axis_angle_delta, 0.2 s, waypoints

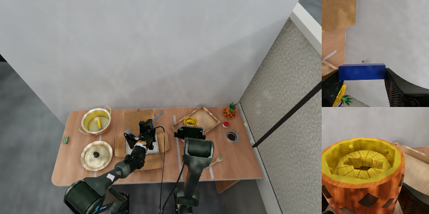R 372 -215 52, 90 -14 -42, -15 -99 1, 82. L 316 -3 189, 91 -29 -30, 37 23 90, 56. Camera -122 -37 1001, 56 -2 -83, -3 -100 0

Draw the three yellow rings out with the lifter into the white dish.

right position: 1.5 0.5 2.9; rotation: -0.56 -0.31 0.77 12.4; gripper: 6.0
left position: 0.2 -1.0 0.8; rotation: 0.85 -0.11 -0.51 11.7; gripper: 4.0
